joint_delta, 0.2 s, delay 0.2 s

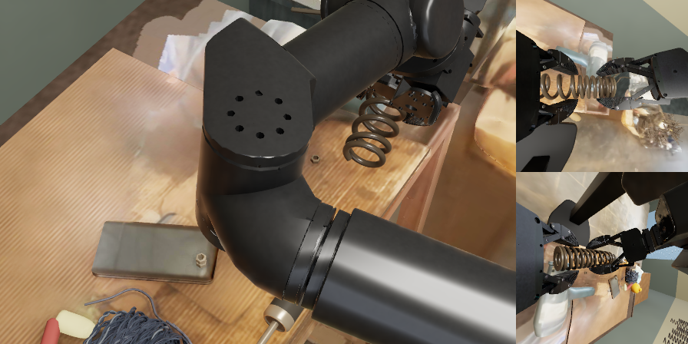R joints -57 -85 59 -115 -42 7 69, 360 -220 139, -7 72 -69, 98 16 7, 59. L joints -102 11 -93 -112 117 56 44, 350 -153 116, 36 -42 -83, -93 -21 -30, 60. Camera 83 561 885, 35 -53 -78, -84 -55 0

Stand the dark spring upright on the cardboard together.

R423548465433637608579459 L607574505381391371626460
